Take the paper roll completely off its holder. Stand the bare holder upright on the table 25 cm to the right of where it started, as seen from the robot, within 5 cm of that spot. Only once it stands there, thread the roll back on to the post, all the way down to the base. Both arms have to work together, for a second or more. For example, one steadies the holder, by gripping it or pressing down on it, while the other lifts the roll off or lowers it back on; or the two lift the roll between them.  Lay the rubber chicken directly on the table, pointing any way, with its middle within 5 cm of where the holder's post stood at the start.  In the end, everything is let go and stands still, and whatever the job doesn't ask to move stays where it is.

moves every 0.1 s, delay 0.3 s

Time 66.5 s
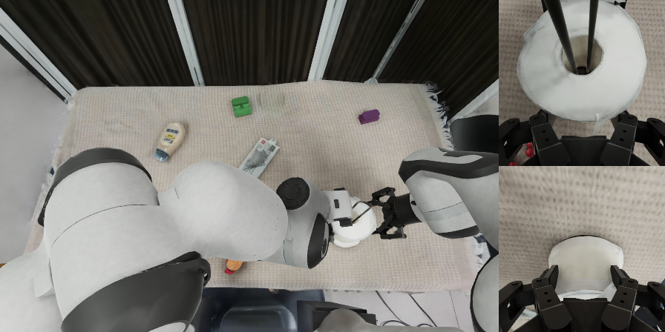C566 R579708295451587500504502400063e567559238 L553709294543590503505501400063e464572260

R537479502498499501517 L475477501500500499517
R545466501498499500511 L466466500500500500511
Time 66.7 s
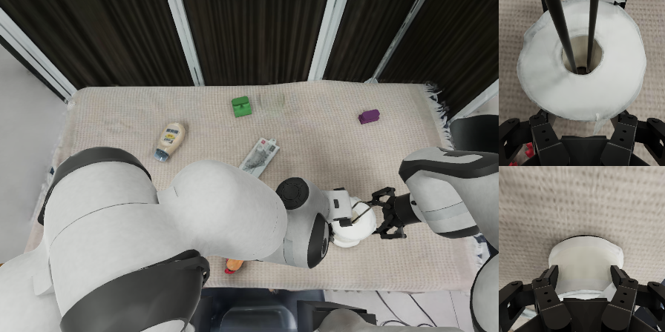C566 R579707296451587500504502400063e567559238 L553709294544590502505500400063e464572261

R547453500498500499514 L461453498501501501515
R544442500 L458442495501501502506
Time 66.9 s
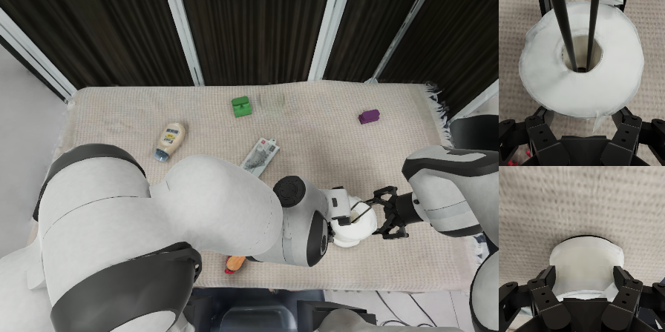C566 R580706296449586500504502400070e567559238 L553708294545589501505499400070e461571262

R534445499 L461447494501501503505
R526451498 L464457493502501503500
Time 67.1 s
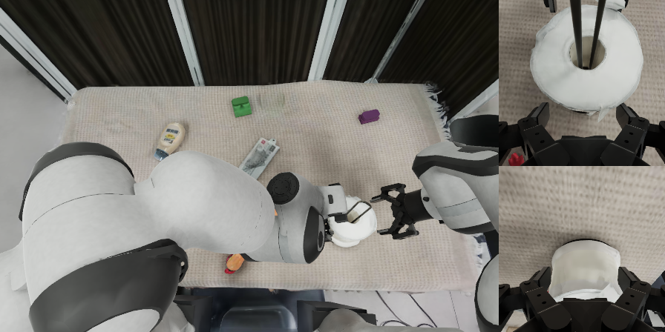C566 R585703296449586498506501400081e568559237 L551704295547588501505499400080e458569260

R518467495 L471474493502501504500
R514481493 L478488493501501503500
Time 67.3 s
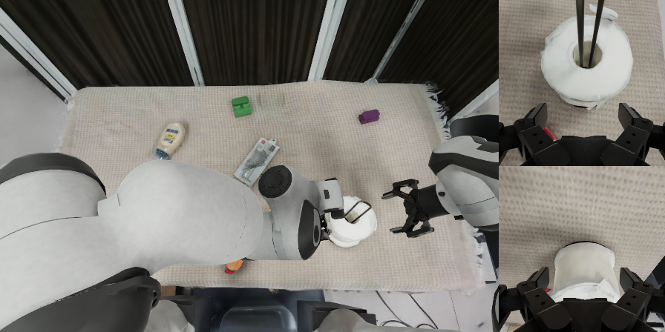C566 R590697297449586497507500400085e570558233 L547696296548588501505498400085e454565253

R513490492497502498500 L483497494
R513495491497501498500 L487501496
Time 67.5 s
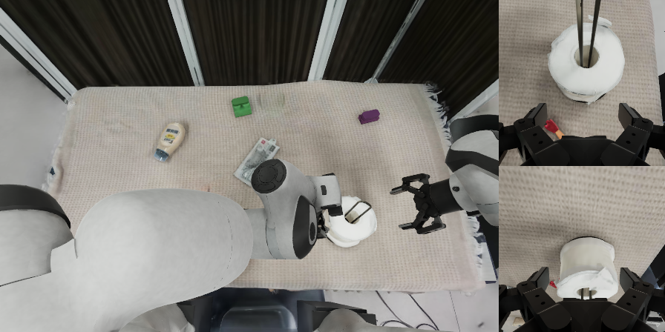C566 R593690298449586498506502400085e571557227 L544689296548588501505499400085e452560243

R513495491497501497500 L489501497
R513495491497501497500 L490500497
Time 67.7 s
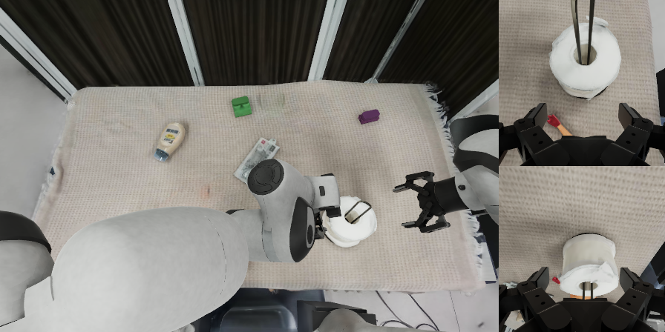C566 R593688299448585500505503400085e572557224 L542687295547588502504501400085e451559238

R512495493497501498500 L491499497
R508494496 L493498498
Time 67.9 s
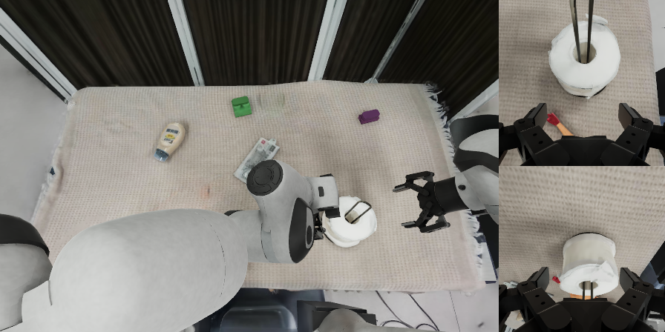C566 R593688298448586499506503400085e572557224 L542688295546589502504500400085e451559238

R505495498 L495497498
R501497500 L498498499
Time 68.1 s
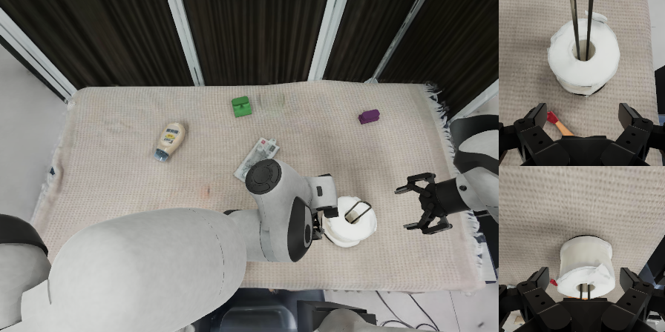C566 R594688297450586498505501400085e572557224 L541688294546589501504499400085e451559237

hold
hold
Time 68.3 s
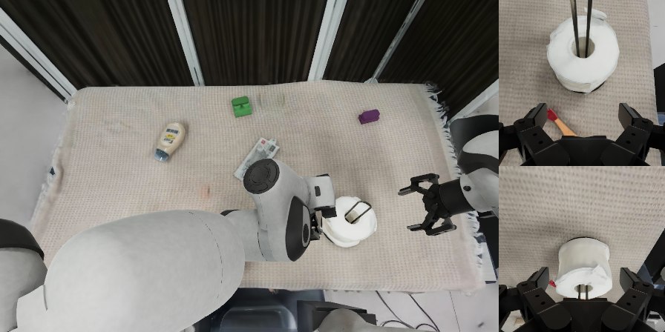C566 R596687296450586497505500400085e572557223 L540688294546589501504499400085e450559236

hold
R499501500
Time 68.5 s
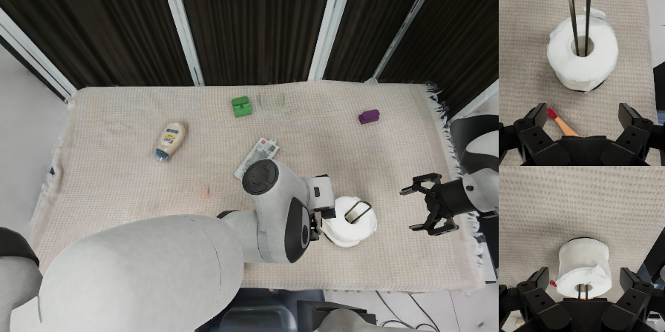C566 R596687296450586498504500400085e572557223 L539687294545589502504500400085e450558235

hold
hold
